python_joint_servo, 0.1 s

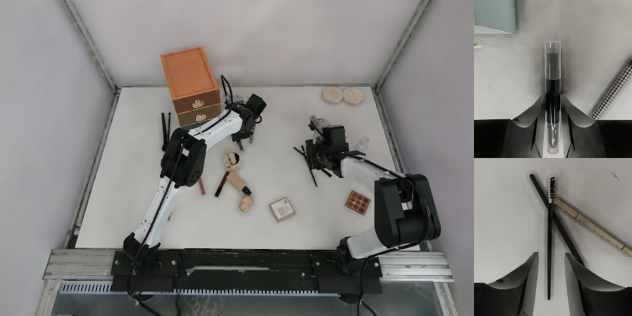R joints 9 86 42 -5 -3 -4, 345 -241 57, 63 16 -76, 25 -97 0, 29. L joints -37 145 123 -48 -29 -49, 475 29 19, 53 20 -82, 32 -95 -2, 16. Camera -171 12 940, 51 2 -86, 1 -100 -1
right.servo_j([0.165, 1.499, 0.730, -0.092, -0.058, -0.069])
right.gripper.move(0.029)
left.servo_j([-0.639, 2.535, 2.155, -0.838, -0.505, -0.859])
left.gripper.move(0.016)

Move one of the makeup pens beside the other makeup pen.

right.gripper.move(0.028)
left.servo_j([-0.637, 2.560, 2.196, -0.845, -0.502, -0.857])
left.gripper.move(0.031)
